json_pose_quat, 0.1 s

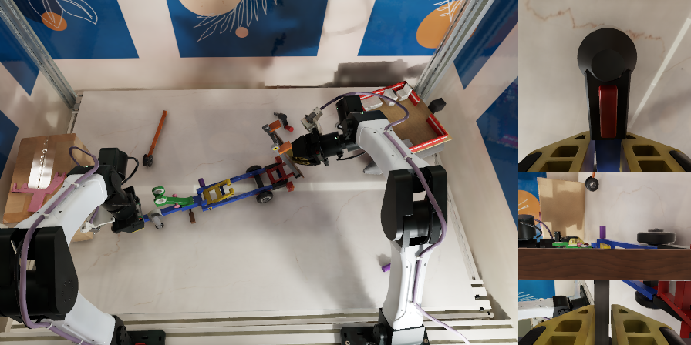R 429 -99 134, -4 92 -38, 11 -38 -92, 9. L 296 297 41, 1 -6 -100, 94 33 -1, 14. Camera -37 -10 905, 48 -1 -88, -2 -100 0
{"right": {"position": [0.429, -0.099, 0.134], "rotation": [0.555, -0.830, -0.057, -0.012], "gripper": 0.009}, "left": {"position": [0.296, 0.297, 0.041], "rotation": [0.022, 0.578, 0.816, -0.019], "gripper": 0.014}}

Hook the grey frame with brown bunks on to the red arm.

{"right": {"position": [0.426, -0.087, 0.125], "rotation": [0.470, -0.879, -0.074, -0.030], "gripper": 0.000}, "left": {"position": [0.296, 0.298, 0.041], "rotation": [0.022, 0.577, 0.816, -0.019], "gripper": 0.000}}
